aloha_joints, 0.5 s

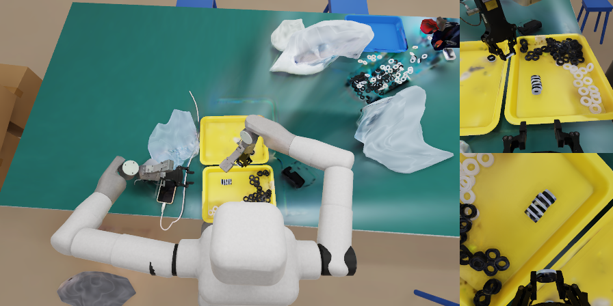R joints 85 13 -105 -72 16 8 69, 406 3 77, -15 15 -98, 70 72 0, 26. L joints -70 80 102 -93 -54 -20 -60, 324 226 114, 2 -87 -50, -100 -3 0, 39. Camera 16 45 1226, 36 1 -93, 0 -100 -1
[-1.220, 1.393, 1.788, -1.618, -0.935, -0.342, -1.044, 0.56, 1.486, 0.234, -1.828, -1.263, 0.287, 0.145, 1.208, 0.37]

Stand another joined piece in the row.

[-1.220, 1.393, 1.788, -1.618, -0.935, -0.342, -1.044, 0.57, 1.241, 0.593, -1.688, -1.473, 0.615, 0.184, 0.920, 0.27]
